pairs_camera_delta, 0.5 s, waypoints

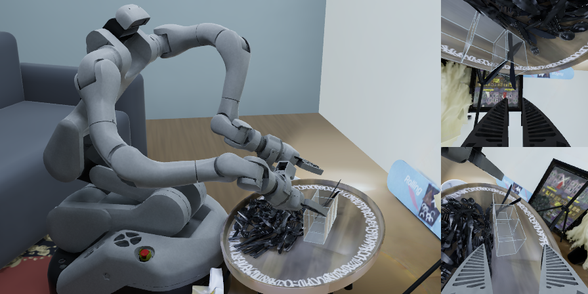R 278 207 1637, 58 41 71, 78 -2 -62, 111. L 338 79 1803, 85 35 40, -28 -34 90, 26. Base. Camera 889, 0 -94 -34

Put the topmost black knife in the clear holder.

R: position x=-2 y=-1 z=-3 rotation rx=+0.4 ry=+0.3 rz=+0.6 grip=+1 | L: position x=+0 y=+0 z=+0 rotation rx=+0.1 ry=+0.6 rz=+0.1 grip=+1 | base forward=+0 left=+0 turn_left=+0.0
